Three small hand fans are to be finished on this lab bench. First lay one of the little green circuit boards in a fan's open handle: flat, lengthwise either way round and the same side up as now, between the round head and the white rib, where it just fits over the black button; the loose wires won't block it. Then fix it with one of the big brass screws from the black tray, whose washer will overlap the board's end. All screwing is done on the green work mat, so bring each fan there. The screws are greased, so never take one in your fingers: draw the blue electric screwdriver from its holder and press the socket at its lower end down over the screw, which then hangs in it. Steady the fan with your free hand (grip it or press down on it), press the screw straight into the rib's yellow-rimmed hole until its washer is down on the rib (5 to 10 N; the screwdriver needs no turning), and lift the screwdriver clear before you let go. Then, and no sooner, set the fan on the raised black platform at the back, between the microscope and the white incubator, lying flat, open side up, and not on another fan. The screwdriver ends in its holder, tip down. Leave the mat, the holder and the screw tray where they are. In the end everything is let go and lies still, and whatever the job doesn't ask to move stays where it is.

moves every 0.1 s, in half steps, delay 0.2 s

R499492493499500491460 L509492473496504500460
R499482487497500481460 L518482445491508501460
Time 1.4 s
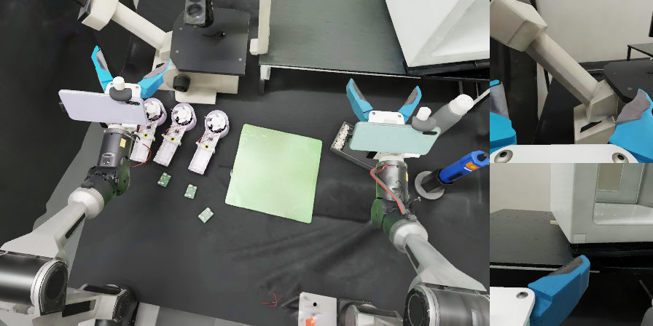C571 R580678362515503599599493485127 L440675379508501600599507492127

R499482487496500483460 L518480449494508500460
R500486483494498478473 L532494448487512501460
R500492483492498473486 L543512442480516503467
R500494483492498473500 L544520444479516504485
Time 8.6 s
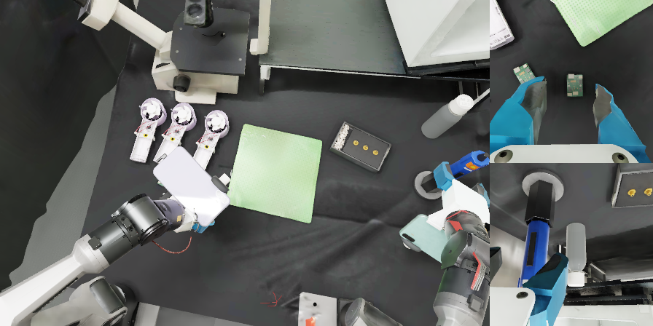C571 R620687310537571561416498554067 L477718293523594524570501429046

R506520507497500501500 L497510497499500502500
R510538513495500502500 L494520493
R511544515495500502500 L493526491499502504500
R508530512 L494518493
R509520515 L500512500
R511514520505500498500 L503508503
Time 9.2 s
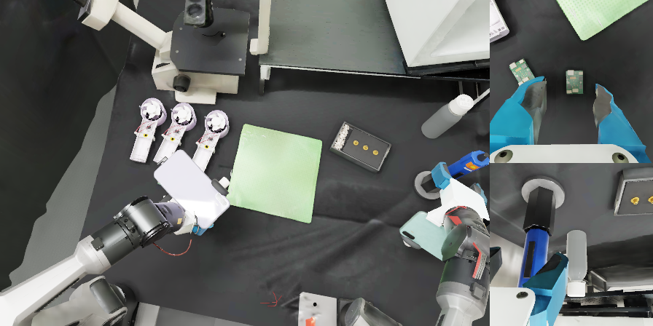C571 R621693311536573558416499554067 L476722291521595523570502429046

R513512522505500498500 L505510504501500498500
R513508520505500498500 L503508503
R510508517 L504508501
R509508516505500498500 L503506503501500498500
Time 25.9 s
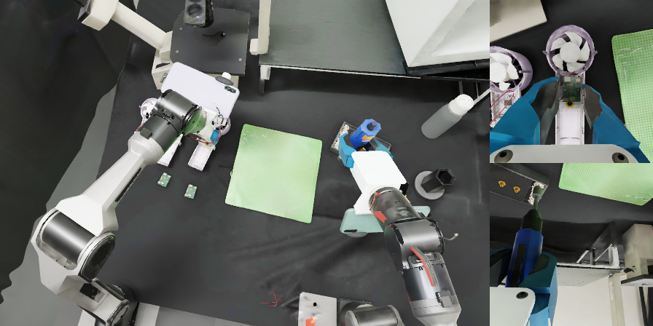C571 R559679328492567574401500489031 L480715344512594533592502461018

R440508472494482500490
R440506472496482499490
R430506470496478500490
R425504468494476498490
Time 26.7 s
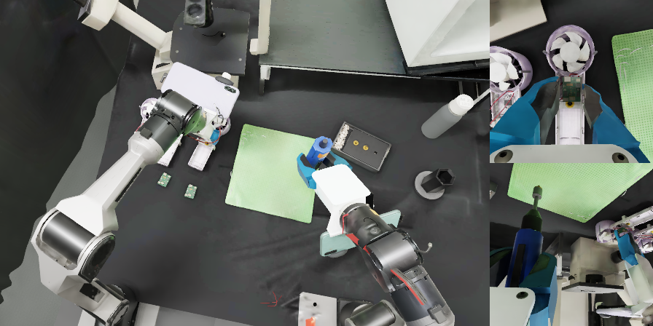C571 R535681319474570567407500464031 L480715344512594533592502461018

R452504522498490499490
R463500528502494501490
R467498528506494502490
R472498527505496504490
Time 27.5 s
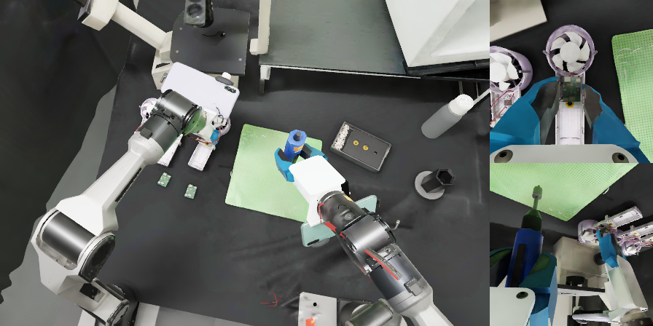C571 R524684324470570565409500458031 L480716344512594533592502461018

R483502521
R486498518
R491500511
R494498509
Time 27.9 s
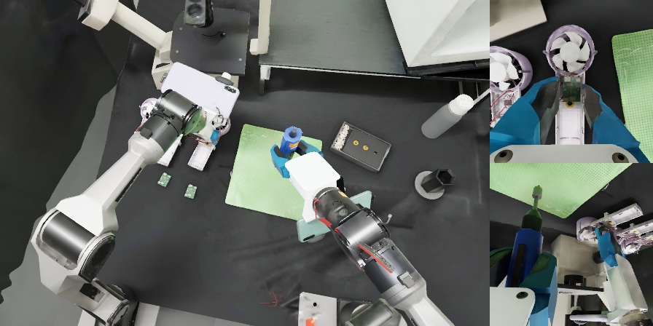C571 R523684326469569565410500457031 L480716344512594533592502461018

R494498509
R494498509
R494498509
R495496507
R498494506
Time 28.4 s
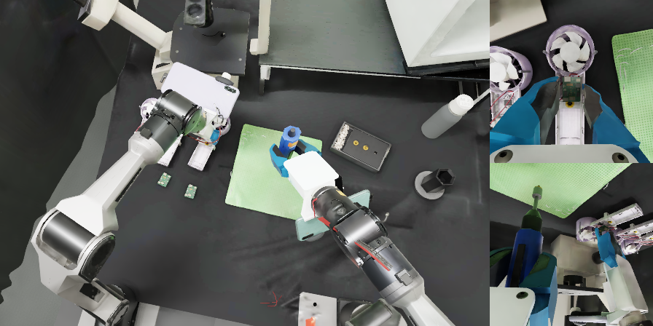C571 R522685326469570565410500457031 L480716344512594533592502461018

R498494506
R499496504
hold
hold
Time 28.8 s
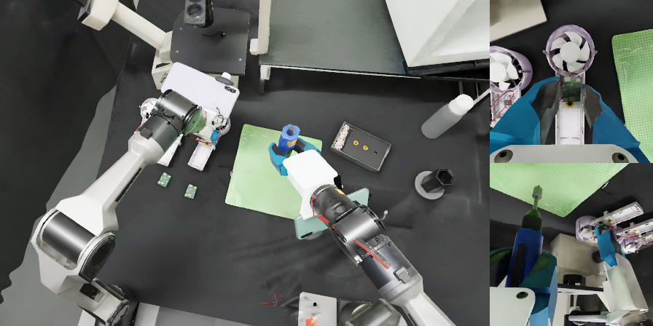C571 R522684327469569565410500457031 L480716344512594533592502461018

hold
L494502493500504500490
L492502488498506499490
L491502485497508501490
L495504485497508501490
L499506487498510499490
L502506490500506500490
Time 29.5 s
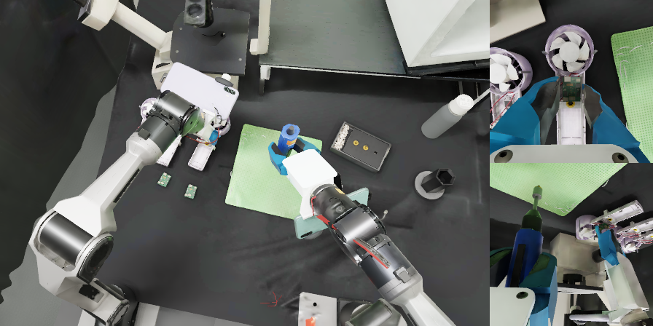C571 R522684327469569565410500457031 L480716344513594533591502458018

L504504495
L503504497
L502504501
L502504501
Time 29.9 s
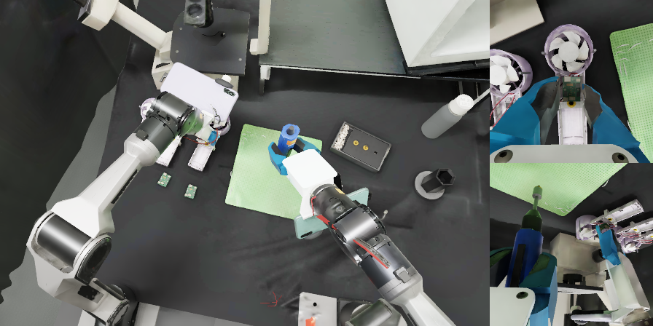C571 R522684327469569565410500457031 L480716344514593533590502456018

L502504501
L505490504
L504488506
L504488506
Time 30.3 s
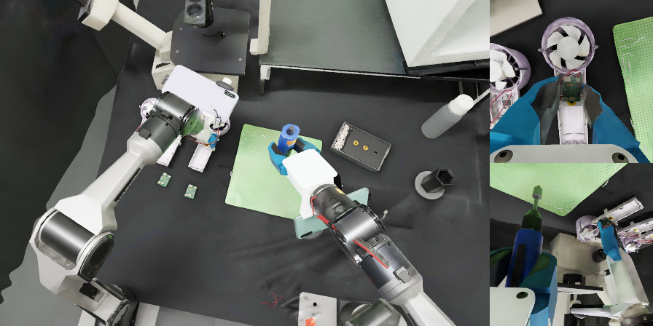C571 R522684327469569565410500457031 L479718343513594530590502456018

L504488506
L505490504
L504490506
L504490506
L504490506
L505492504
L503492503
L503492503
L503492503
L503492503
L503492503
L503494503
L503494503
L503494503
L501496503
L501496503
hold
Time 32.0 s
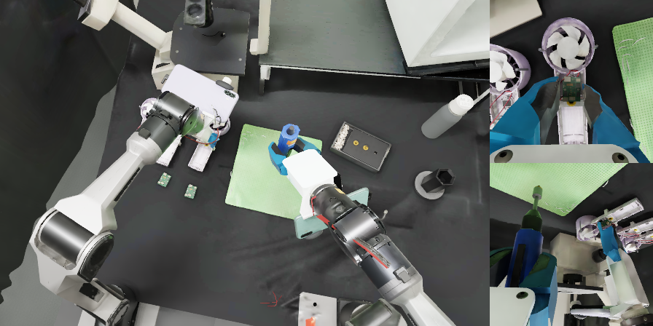C571 R522684327469569565410500457031 L479718343513594531590502456018

hold
L502498501500500500514
L502498501500500500508
hold
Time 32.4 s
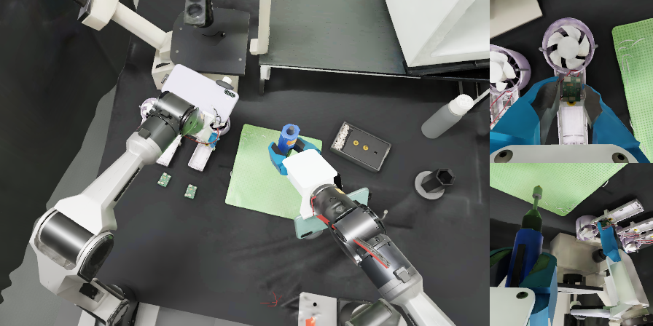C571 R522684327469569565410500457031 L479717343513594531590502456020

hold
hold
hold
hold
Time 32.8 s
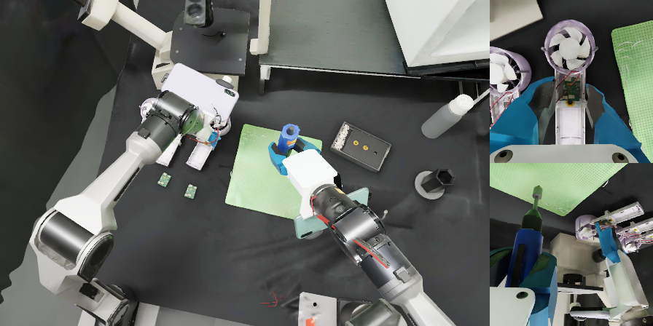C571 R522684327469569565410500457031 L479717344513594531590502456026

L489482478503502497500
L479460461509504495500
L469478444514506493538
L466506441519506490538
L472524456514504493523
L479526472522506487500
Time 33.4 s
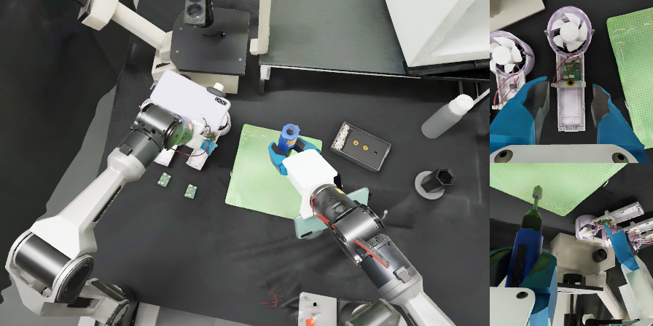C571 R522684327469569565410500457031 L475713335517592536589501454059

L487518484532506480500
L490512487540506475500
L494508489543506474500
L503504488543504474500
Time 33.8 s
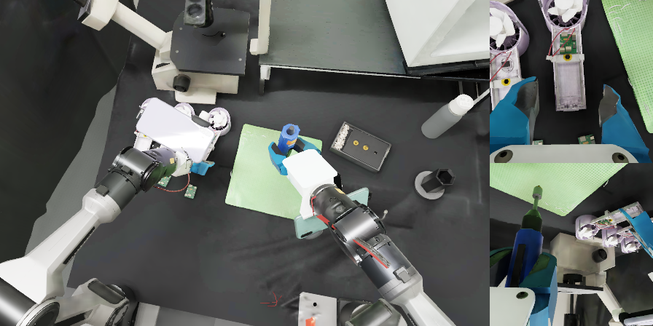C571 R522684327469569565410500457031 L472718328527584547587500450063

L507500488542502476500
L513500488542498476500
L522502487541496478500
L529506488540494482500
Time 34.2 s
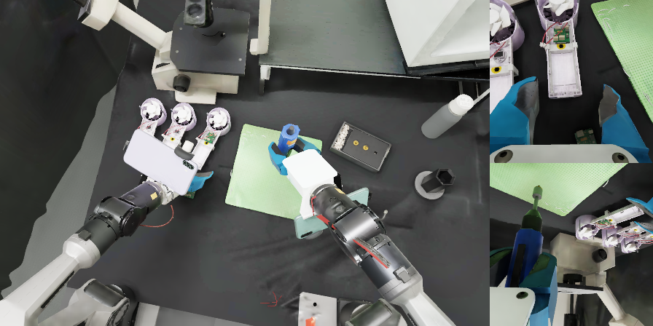C571 R522684327469569565410500457031 L473721323538568562586499449063

L523508492540490486500
L497498514533484492500
L478492528523480496500
L473490530516482498500
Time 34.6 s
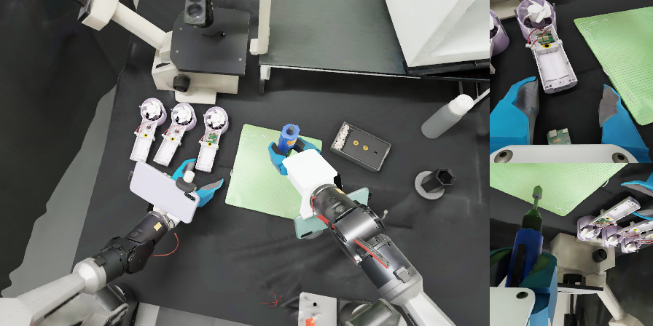C571 R522684327469569565410500457031 L479723321543550575587500450063

L476492527512486498500
L477494521511488500500
L481498514507490499500
L484502513507492499500
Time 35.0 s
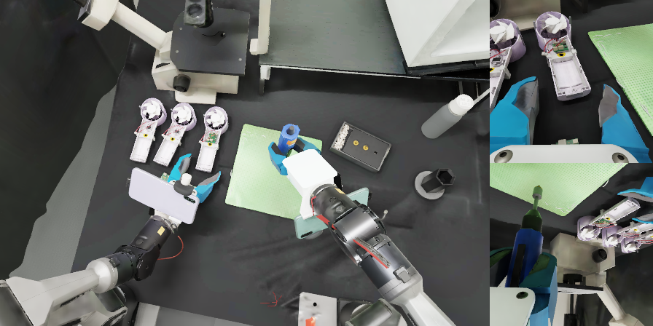C571 R522684327469569565410500457031 L476721325538544582590502457063

L483508515508492497500
L486510514509492495500
L492504510508496497500
L496498505505500498500
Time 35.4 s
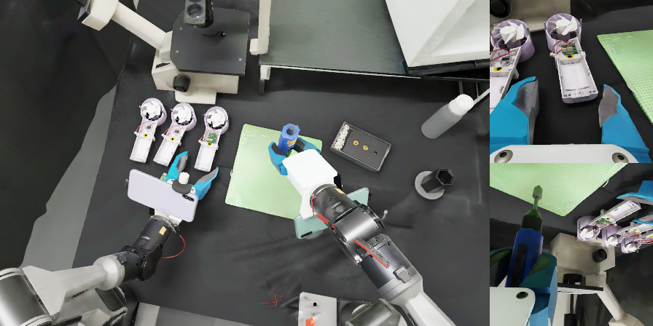C571 R522684327469569565410500457031 L474723328534541585593501463063

hold
hold
L494502498
L494502500
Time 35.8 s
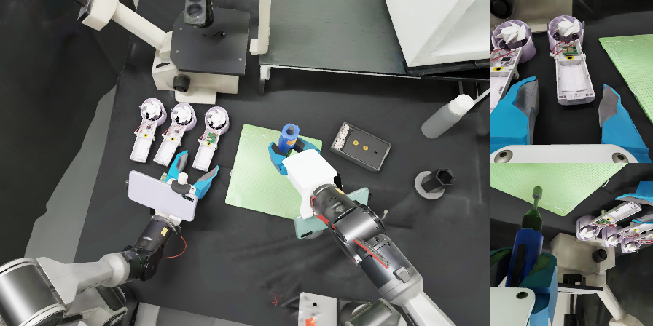C571 R522684327469569565410500457031 L475722328534540585593500462063

L496502500
hold
hold
hold
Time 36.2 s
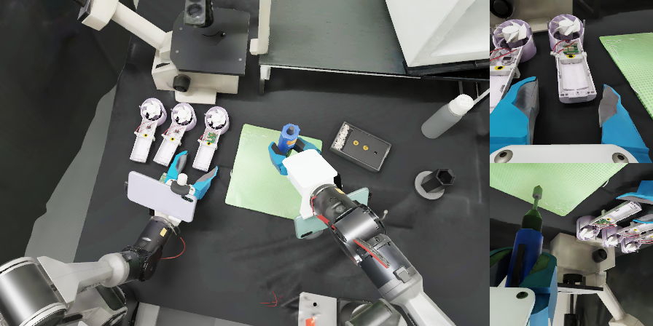C571 R522684327469569565410500457031 L474723328534539585593501462063

hold
hold
L503470503504500495500
L507440509510500491500
L506434507507498494500
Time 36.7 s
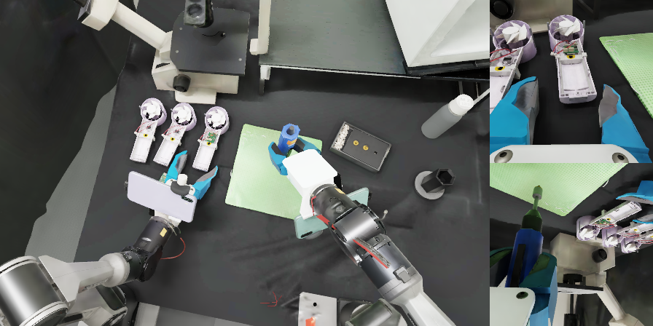C571 R522684327469569565410500457031 L474722328535539585593500462063

L502442505
L482442527494496498460
L465438549488496497460
L487456538484506502460
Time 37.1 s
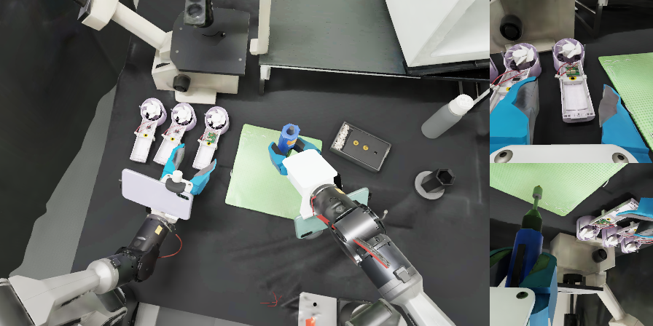C571 R522684327469569565410500457031 L473712330534535587593499464048

L517476516483518510478
L540496497481526516492
L542500491481528516500
L537500493479524515500
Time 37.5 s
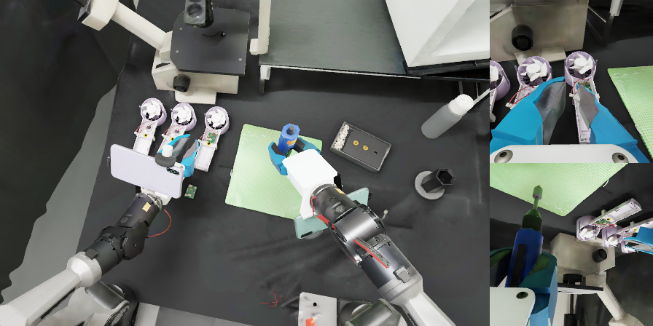C571 R522684327469569565410500457031 L471707336535542584593497463004

L532500496479520515500
L530506495477516514500
L529510492475514514500
L522512494474508516500
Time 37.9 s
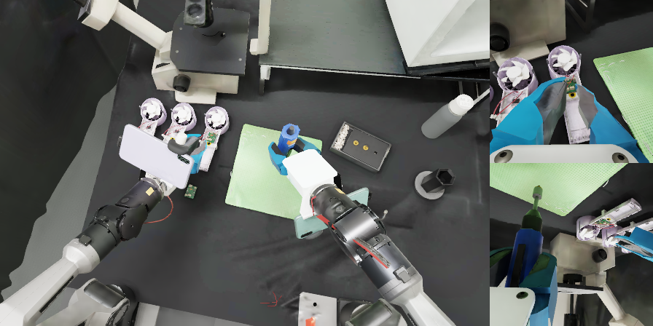C571 R522684327469569565410500457031 L477707336542555572587500450003

L515514495474504516500
L510514496474500516500
L514514493474500516500
L511518494469494518500
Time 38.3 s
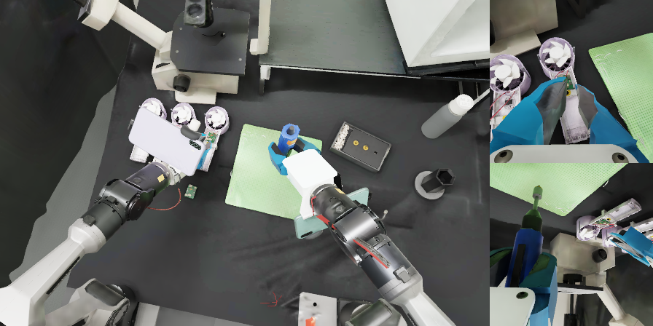C571 R522684327469569565410500457031 L479709336538568563585500448003

L508520497464488520500
L502522501461480521500
L496522500459474520500
L488528497463474517500
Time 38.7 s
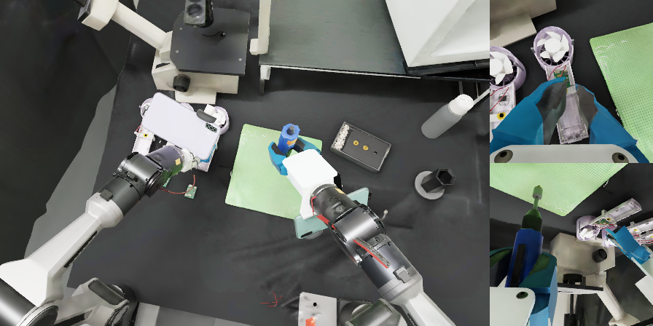C571 R522684327469569565410500457031 L481712337527581552588500453003

L482530491468478515500
L484526487476484512500
L488516493484490509500
L493506501489494506500
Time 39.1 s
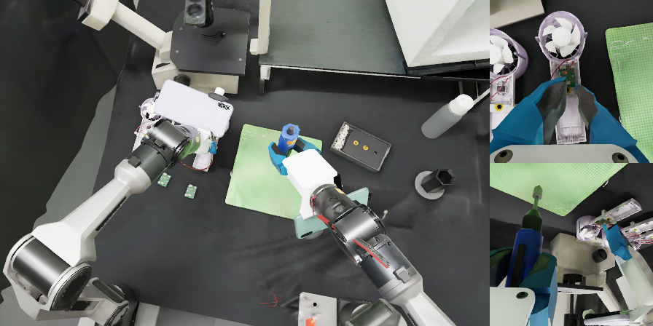C571 R522684327469569565410500457031 L479717338514591539594500465003

L495498502494496504500
L496498500495498502500
L494498498
L496500500
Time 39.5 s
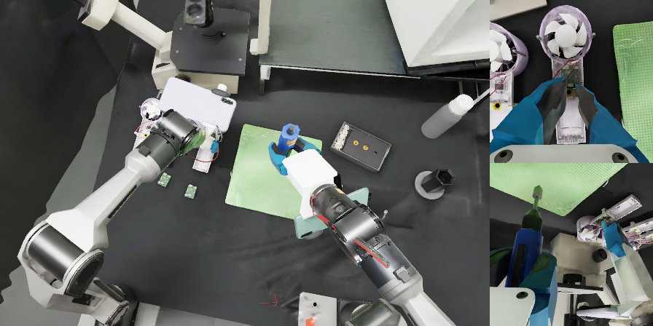C571 R522684327469569565410500457031 L480718340512592537594501467003

L497498501
L497496492
L496492483
L496492483
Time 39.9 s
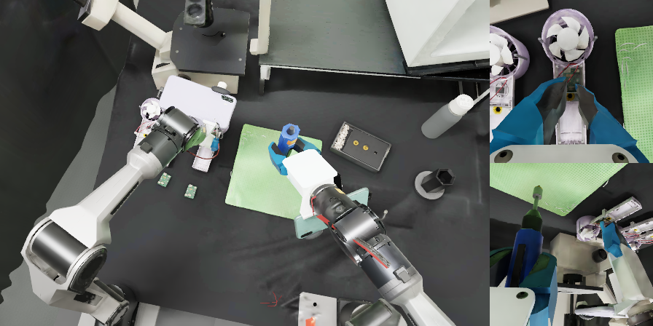C571 R522684327469569565410500457031 L479718341511592537595501468003

L496492483
L498492484
L498492484
L498492484
L498492484
L499492487
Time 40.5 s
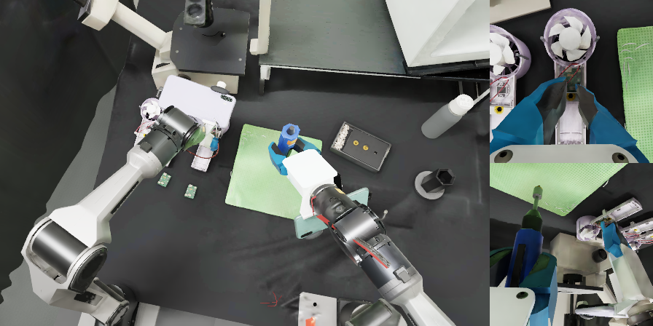C571 R522684327469569565410500457031 L479719341511593536595501468003

L503494493
L506496496
L504496500
L504498500
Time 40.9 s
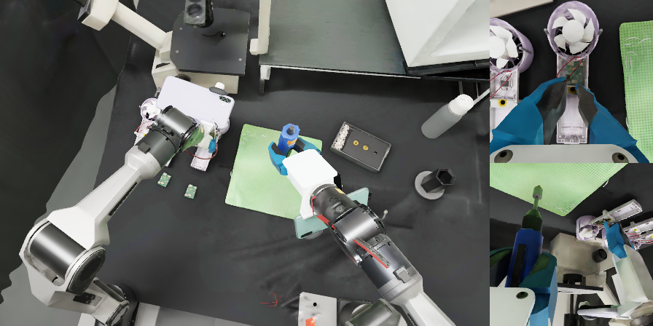C571 R522684327469569565410500457031 L478718339510593535595502468003

hold
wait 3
L493482486505504498500
L483468472512508496500
L476480462517514494540
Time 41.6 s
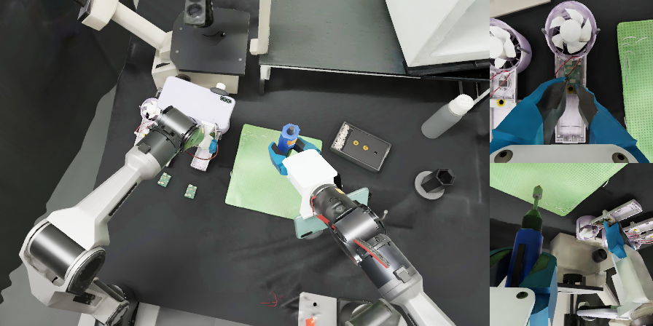C571 R522684327469569565410500457031 L478717339511593535595502468003

L476502462520518493540
L483516474526522489540
L487518484530522484526
L494514489536518480512
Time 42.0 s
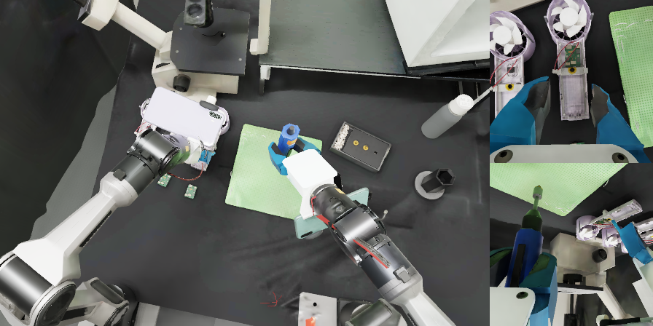C571 R522684327469569565410500457031 L474715331518588543591502458051

L498510488539516479500
L503510486539510477500
L507508483539508477500
L512506486538502476500
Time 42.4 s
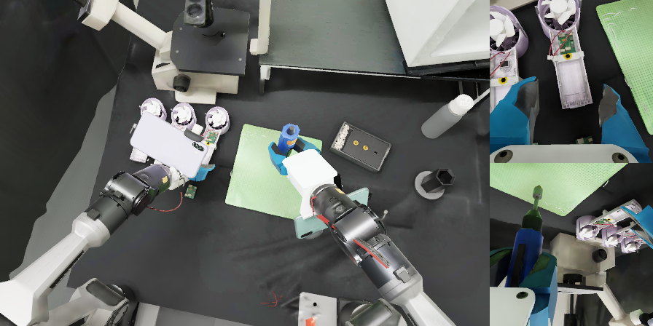C571 R522684327469569565410500457031 L473718326533576556586500449063

L518502488539498477500
L523502492539494479500
L519502495539490483500
L491480527538480487500
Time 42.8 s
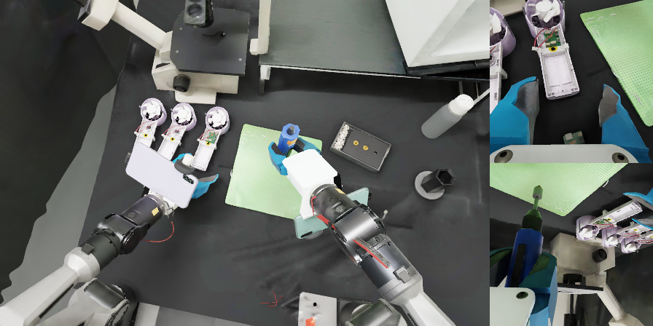C571 R522684327469569565410500457031 L478721321544559567584498446063

L471460551535474488500
L469472546524478494500
L474498528512486498500
L477522510503492503500
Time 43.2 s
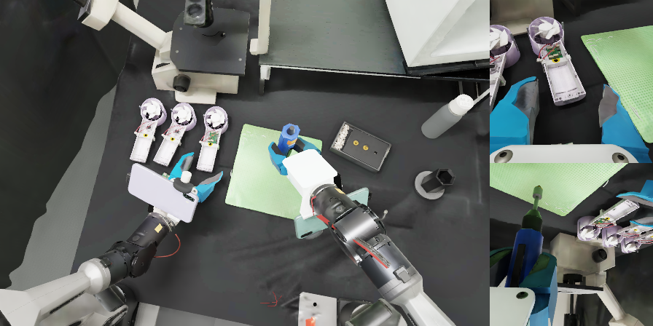C571 R522684327469569565410500457031 L478717326540542581590500455063

L480530501499494504500
L485524500
L487520501
L493516506504498500500
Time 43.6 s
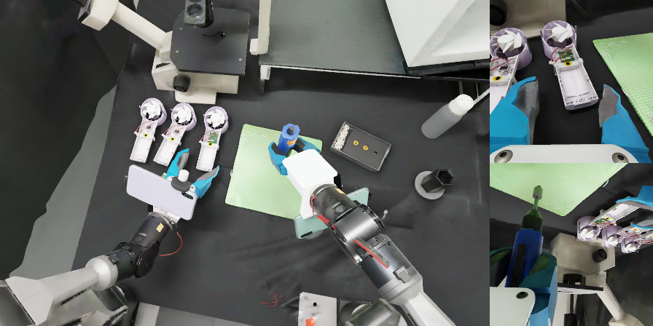C571 R522684327469569565410500457031 L475720327537543583591502459063

L501514509508500497500
L501508509509500495500
L500502504506500496500
hold
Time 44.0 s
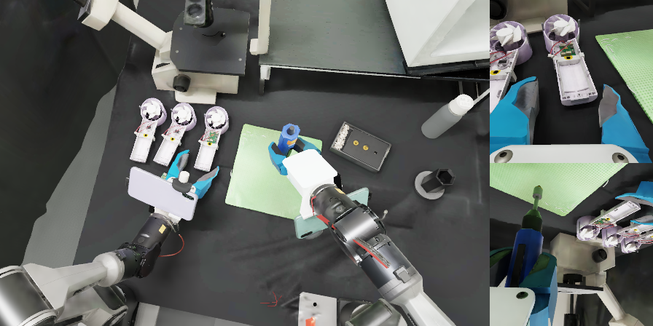C571 R522684327469569565410500457031 L476723328537541583591501459063

L496502500
L494504500
L494504500
L496502500
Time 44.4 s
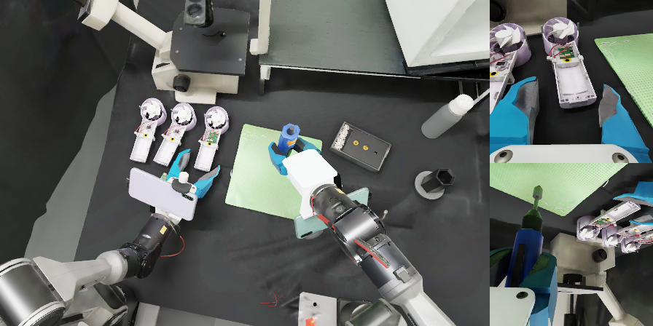C571 R522684327469569565410500457031 L476722329537539584591501459063

hold
hold
hold
hold
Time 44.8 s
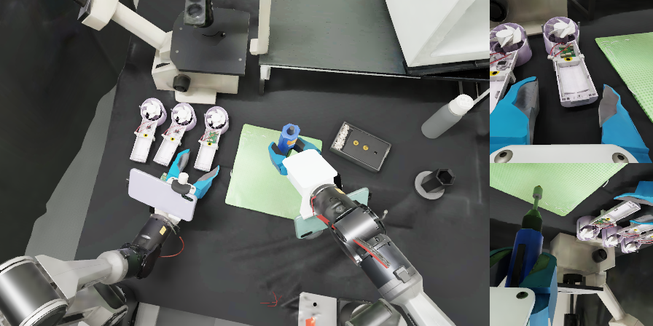C571 R522684327469569565410500457031 L475722329538539584591501459063

L500500500500500500460
L500500500500500500460
L500500500500500500460
L500500500500500500460
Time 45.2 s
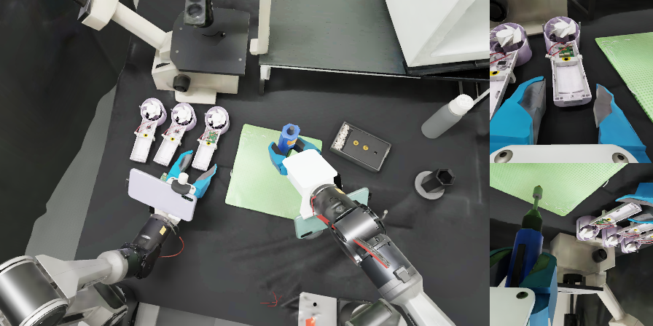C571 R522684327469569565410500457031 L475722328538539584591501459043

L500500500500500500460
L500500500500500500460
R499492502 L503470503504500495490
R498486506 L505440509509498493490
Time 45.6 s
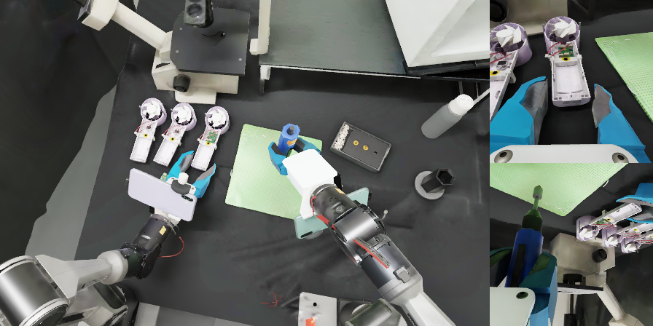C571 R522684327469569565410500457031 L475722328538539584591501459043

R497480507 L507416514513498490490
R499488504 L507426516510498491490
R500488500 L531468497503508499490
R501486496 L553506480493518506490
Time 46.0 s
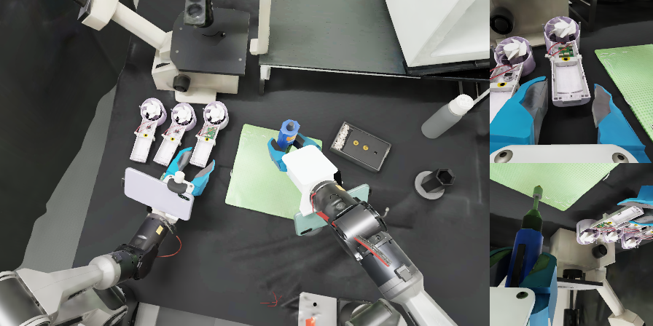C571 R521680329469568566410501457031 L475714330538534586592499460043

R502486494 L555520477491520507490
R503492493 L572508477494524504490
R504500489 L587494477499528502490
R505502487 L593486479503530499490
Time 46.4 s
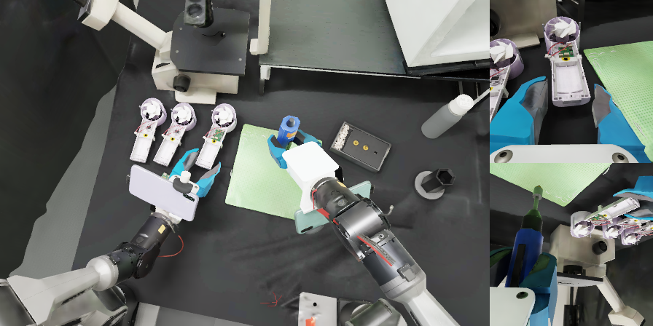C571 R521678329469568566410501457031 L481717326544539581588501452043

R504502489 L597484479503530499490
R504500491 L600484476503532499490
R504500491 L596482476501530498490
R504508489 L589486478501528498490
